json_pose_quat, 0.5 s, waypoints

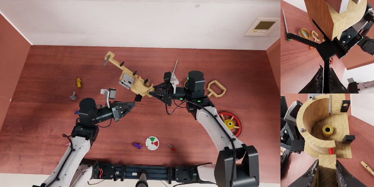R 337 -21 257, 14 97 -18, 95 -18 -26, 20. L 273 69 247, 41 -90 -15, -49 -35 80, 7. Camera 47 17 934, 38 2 -93, 4 -100 -1
{"right": {"position": [0.337, -0.021, 0.257], "rotation": [0.479, -0.642, -0.423, -0.424], "gripper": 0.020}, "left": {"position": [0.273, 0.069, 0.247], "rotation": [0.563, 0.753, -0.077, 0.331], "gripper": 0.007}}

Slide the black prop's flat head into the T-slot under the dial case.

{"right": {"position": [0.342, -0.024, 0.254], "rotation": [0.466, -0.654, -0.414, -0.428], "gripper": 0.000}, "left": {"position": [0.270, 0.068, 0.246], "rotation": [0.565, 0.754, -0.074, 0.326], "gripper": 0.000}}
